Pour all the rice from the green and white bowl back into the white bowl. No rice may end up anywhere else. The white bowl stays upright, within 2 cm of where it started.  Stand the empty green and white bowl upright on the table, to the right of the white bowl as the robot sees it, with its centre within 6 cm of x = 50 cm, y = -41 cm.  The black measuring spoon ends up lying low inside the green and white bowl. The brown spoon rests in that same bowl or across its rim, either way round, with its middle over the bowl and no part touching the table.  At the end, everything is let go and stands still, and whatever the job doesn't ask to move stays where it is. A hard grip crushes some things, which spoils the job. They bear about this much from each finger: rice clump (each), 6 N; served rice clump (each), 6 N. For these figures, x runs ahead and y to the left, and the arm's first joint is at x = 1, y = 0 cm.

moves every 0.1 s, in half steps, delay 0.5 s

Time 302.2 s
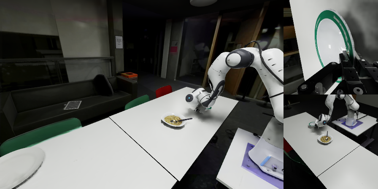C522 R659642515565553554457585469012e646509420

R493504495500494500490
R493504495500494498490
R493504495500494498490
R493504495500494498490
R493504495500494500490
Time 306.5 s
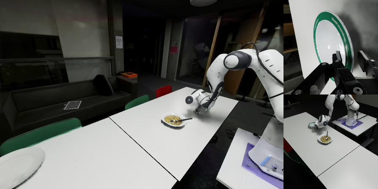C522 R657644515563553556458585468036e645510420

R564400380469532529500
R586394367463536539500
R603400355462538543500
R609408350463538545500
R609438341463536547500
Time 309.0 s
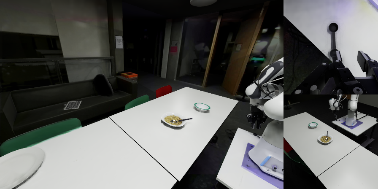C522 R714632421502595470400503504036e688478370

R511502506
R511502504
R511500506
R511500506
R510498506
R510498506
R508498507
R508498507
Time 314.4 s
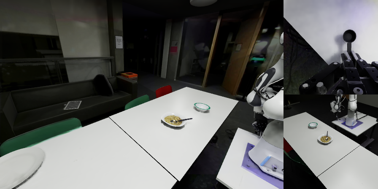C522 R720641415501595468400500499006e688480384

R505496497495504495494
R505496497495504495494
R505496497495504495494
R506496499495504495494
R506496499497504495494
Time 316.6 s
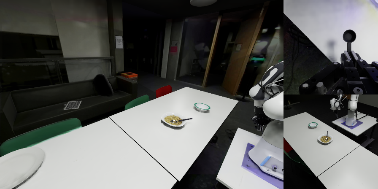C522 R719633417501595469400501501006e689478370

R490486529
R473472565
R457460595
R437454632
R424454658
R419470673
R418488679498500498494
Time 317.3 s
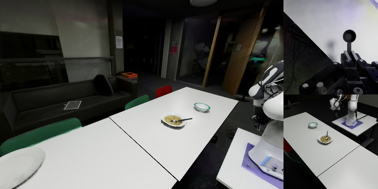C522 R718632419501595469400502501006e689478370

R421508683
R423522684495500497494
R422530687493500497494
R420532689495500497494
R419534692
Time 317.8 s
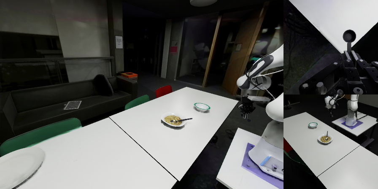C522 R706621443500596473400501501006e685478375

R417534694
R417540692496500501494
R416546690
R421566675
R425582664
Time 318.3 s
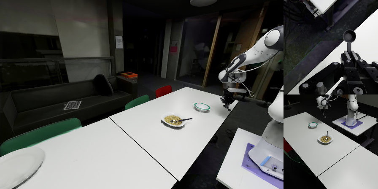C522 R691618476501597474400502501006e675484397

R438604636
R447620616495502505494
R463628584497502505494
R474628559497502505494
R481618537497502507493
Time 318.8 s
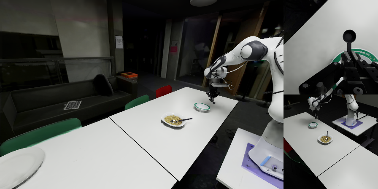C522 R676618507503597475400503501006e666498417

R483606524497502507494
R484592520500502508494
R483582518500502508494
R483570516502502508494
R483562514502502508494
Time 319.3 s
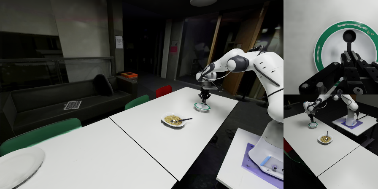C522 R670632523505597474400505501006e663515431

R484554512502502508493
R484550512502502508494
R484546512502502508493
R484546510502502508494
R484546510502502508494
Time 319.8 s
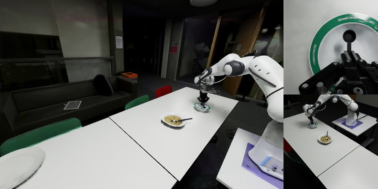C522 R670641524505596473400505501006e662522435

R483546508502502508494
R485546507502502508494
R485546507502502508493
R485546507502502508494
R485546507502502508494
R485546507502502508493
R489542506500502508493
R493530506
R497514505
R497502507
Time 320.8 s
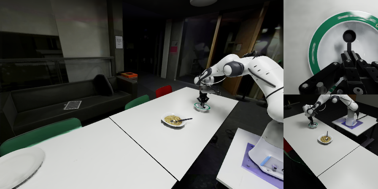C522 R670642525505596473400505500006e662523436

R495496505
R495496503
R496496501
hold
hold
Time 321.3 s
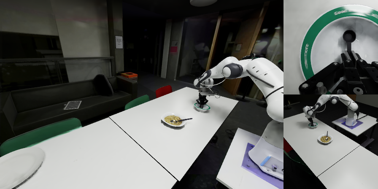C522 R669648525501596473400502503006e663526437

hold
hold
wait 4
R501500496
R501502494
R500504492
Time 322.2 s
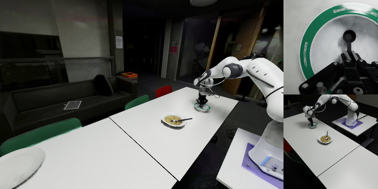C522 R668648526501596474400502502006e663526437

R502504489
R502504489
R502504489
R502504489500500498522
R500504490500500498521
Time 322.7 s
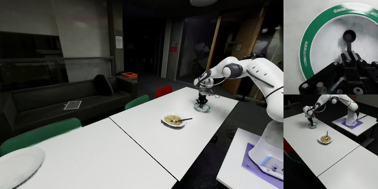C522 R668648526501596474400501501006e663526437

R500502492500500500521
R501500494500500500511
R501500496
R501500496
R501500496
R501500496
R501500496
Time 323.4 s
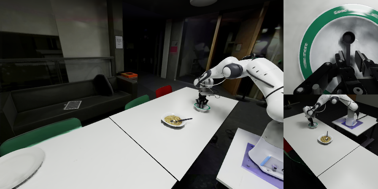C522 R668648525501596473400501501027e663526438

R501500496
R501500496
hold
R500488500502500500508
R498476502502500500508
R499450504502500500506
R497424505
R483400487502490500500
R473386469502480500500
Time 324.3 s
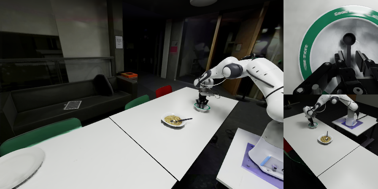C522 R668649525501596473400501501029e663526437

R446392430502460502500
R424404396504446501500
R402424362507430505500
R390442344511420506500
R388458332514410507500
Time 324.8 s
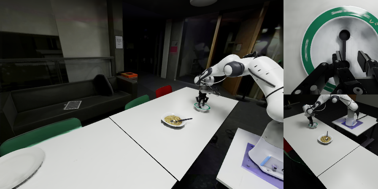C522 R667640527499597475400499500036e663522435

R391470327516406509500
R395476326517402511500
R398480330517400511500
R399480336519400512500
R400480342519400512500
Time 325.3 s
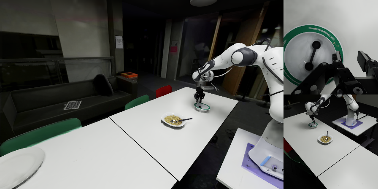C522 R648627511503598480408495462036e659504421

R410488358519408510500
R421496374517418511500
R446510410514438507500
R466522438511454504500
R488524472509472502500
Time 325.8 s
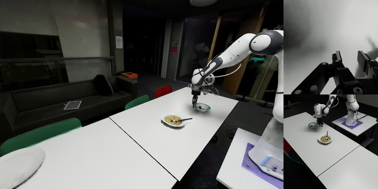C522 R623625482503600491448494415036e658489401

R500522492506484501500
R503514503504492499500
R502508510
R501504512
R499504513
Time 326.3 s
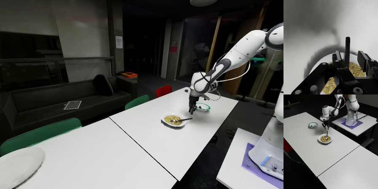C522 R608628461499600498489498401036e658484391

R499504513
R499504513
R499504513
R499502513
R500502510
R500502510
R500500508
R500500508
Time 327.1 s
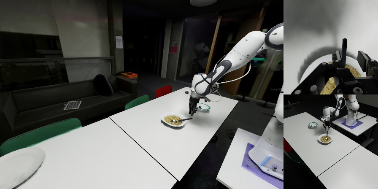C522 R609630459498600499493499400036e658484391

R500500508
R500500508
R500500508
R500500508
R499500506
R497500505
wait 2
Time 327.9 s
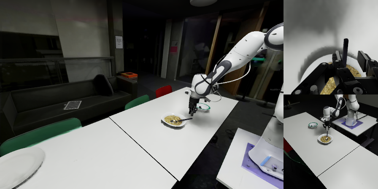C522 R609630459499600500495500400036e658484391

hold
hold
hold
R499508496
R497516497
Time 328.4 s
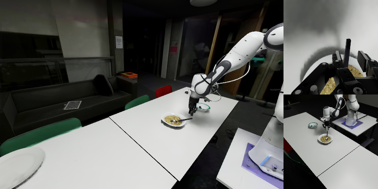C522 R609630461499600500495500400036e658485392

R497532497500500500500
R495546497
R496554499
R496556499500498500500
R496552501
R495546503
R495534503
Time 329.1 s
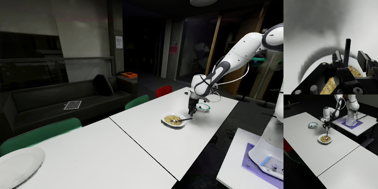C522 R608632460499600500495500400036e657485393

R495524503
R497514503
R497506503
R498500502502502502464
R498498500502502502464
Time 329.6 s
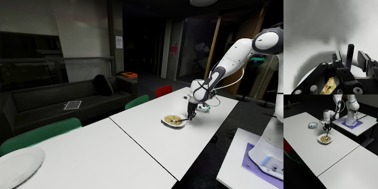C522 R608642459499600500496500400036e653489399

R500498500502500502467
R500498498500500500477
R502500498500502500488
R502500498500502500489
R502500498500502500489
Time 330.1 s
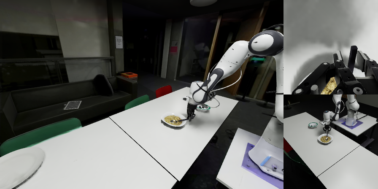C522 R607644460499600500496500400028e651491401

R502500498500502500489
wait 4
R502492498
R502486498
R503466497
R503444497
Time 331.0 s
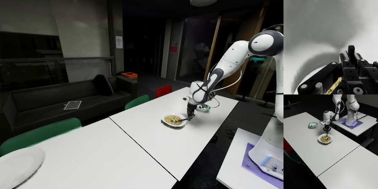C522 R607644460499600501496501400011e651491401

R503418497
R505396495
R507400492
R508412490
R510440488
R511464485
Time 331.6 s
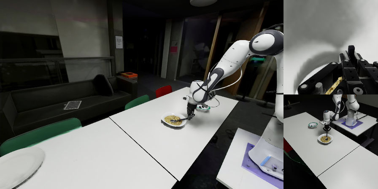C522 R607642461498600501496501400011e652490400

R513480483
R513488485
R510488488
R507488492
R505488493
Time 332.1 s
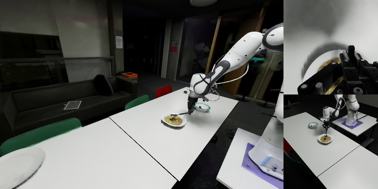C522 R606629462498600502496502400011e657485392

R505488493
R505488493
R505488493
R505488495
R503490495
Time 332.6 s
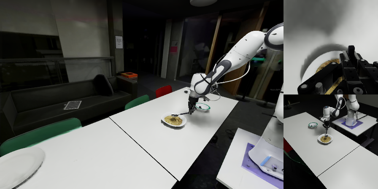C522 R607629461499600501496501400011e658484391

R502494498
hold
hold
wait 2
R512498510
R522494518
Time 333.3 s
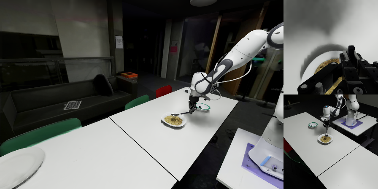C522 R608627460499600501496501400011e659483390

R554484541
R579474561500496498490
R610468584
R628466601
R637474611500494498490
R640484615
R638494617500494498490
R635504620500494498490
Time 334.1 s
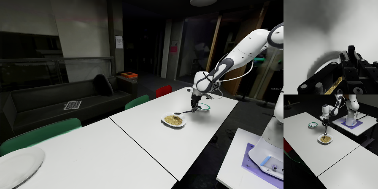C522 R616625465500600501494501400011e661483390

R633514623497494497490
R632520627497494497490
R633524631497494497490
R633524633498494498490
R628528630498494498490
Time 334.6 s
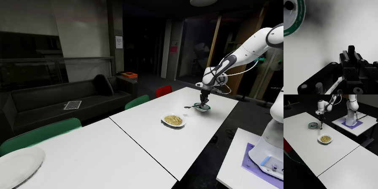C522 R644619484501600502493502400011e668483393

R624530627498494498490
R611538617498494500490
R600544611496494501490
R578558594496494501490
R558570579498494500490
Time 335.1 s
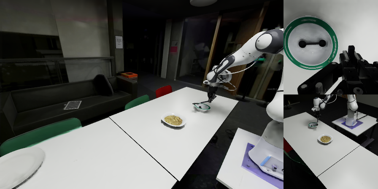C522 R672618503503600502493502400011e671488404

R531582559498494500490
R512588545498494500490
R501582534500494502490
R497572531502494502490
R496556529502494502490
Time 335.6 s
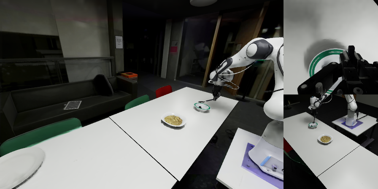C522 R694621519504600501493501400011e676496417

R496544528505494503490
R496532528505494503490
R497526525505494503490
R497522525505494503490
R497522523505496503490
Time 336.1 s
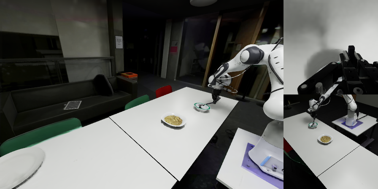C522 R697632522505600499493499400011e676504424

R497522523505496503490
R497524523503496503490
R496524521503494503490
R496524521503494503490
R496524521503494503490
R496524521503496503490
R496524521
R498522519
R498518517
R498516517
R499514513
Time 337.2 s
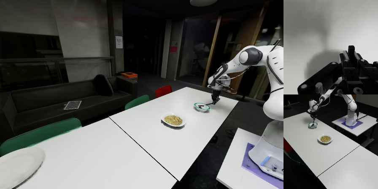C522 R697634523504600499494499400011e677505426

R500510508
R499506506
R499504506
R499502504
R501502504
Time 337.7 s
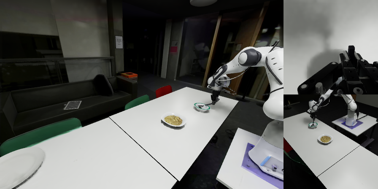C522 R696636525503600500495500400011e677507427

R500504502
R500504502
R498504502
R498504502
R498504502
R500506502
R500508500
R500510500
R500512498
R500510498
R500506498
R500504498502498500525
R500502498502498500525
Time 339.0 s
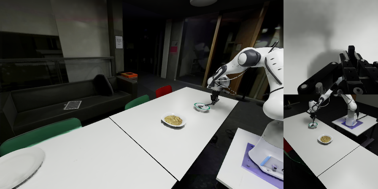C522 R697637525503600500495500400011e677507427

R500502498500500500525
R499502496500500500516
R499502496500500500506
R499502496
R499502496
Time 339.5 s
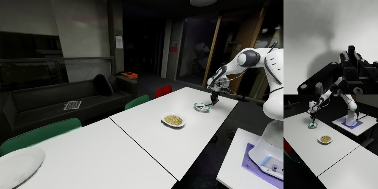C522 R697638525503600500496500400016e677508428

R499502496
R499502496
R499502496
R499502496
R501502496
R500492498
R500482498
R499452494
R498422490
R496380472
R495348448
R496340425
R497342409
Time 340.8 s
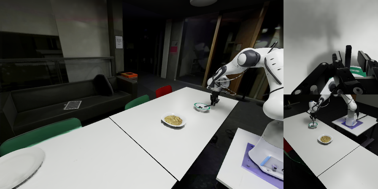C522 R697638525503600501496501400036e677507427

R497376413495500495500
R498408423495500495500
R499448441495502495500
R503476456495504495500
R505490468495504495500
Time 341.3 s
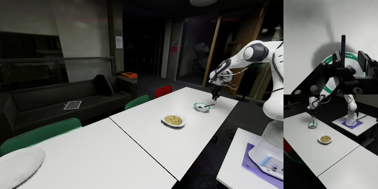C522 R695619524502600503496503400036e677499419

R507494476494504493500
R508492480494504493500
R509490484496504493500
R509488484497504495500
R509488484497504495500
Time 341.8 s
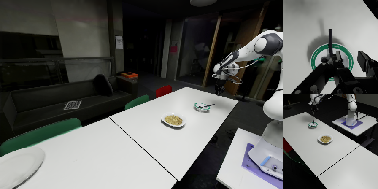C522 R694605516501600503498503400036e678490407

R507488484497504495500
R507488484497504495500
R507488484497504495500
R507488484497504495500
R507488484497504495500
R505490485497504495500
R501490487
R500494490
R501496494
R501498496
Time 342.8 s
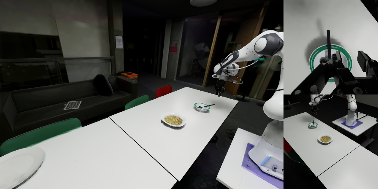C522 R695606515502600502497502400036e677489407

R501498496
R501498496
R501498496
R501498496
R501498496
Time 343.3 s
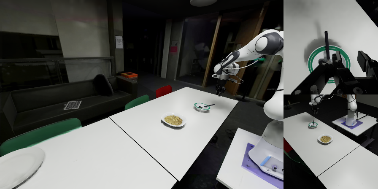C522 R695604514503600501496501400036e677489406

hold
hold
hold
hold
hold
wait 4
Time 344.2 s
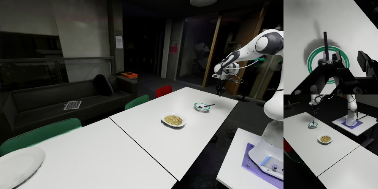C522 R695604513504600501496501400036e677489406

hold
hold
hold
hold
hold
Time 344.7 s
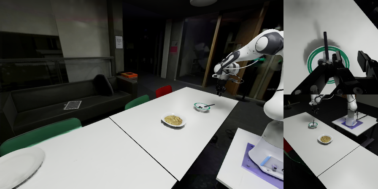C522 R695604513504600501496501400036e677488406

hold
hold
hold
hold
hold
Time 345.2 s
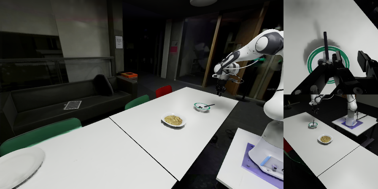C522 R695604513504600501496501400036e677488406

done
